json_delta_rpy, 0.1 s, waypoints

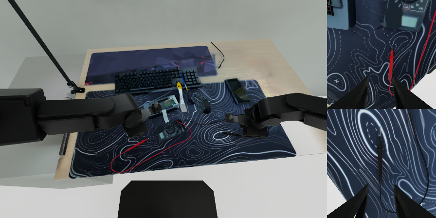R 441 -299 52, 1 0 -100, 99 -15 1, 40. L 430 127 85, 2 1 -100, -86 -50 -2, 37. Base. Camera 221 25 601, 51 0 -86, 0 -100 0

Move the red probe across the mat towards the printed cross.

{"right": {"position": {"x": 0.3, "y": -0.6, "z": 0.8}, "rotation": {"roll": 0.3, "pitch": -0.3, "yaw": 0.5}}, "left": {"position": {"x": -32.8, "y": 4.8, "z": -21.2}, "rotation": {"roll": -0.7, "pitch": 1.5, "yaw": -2.4}, "grip": 0.38}}
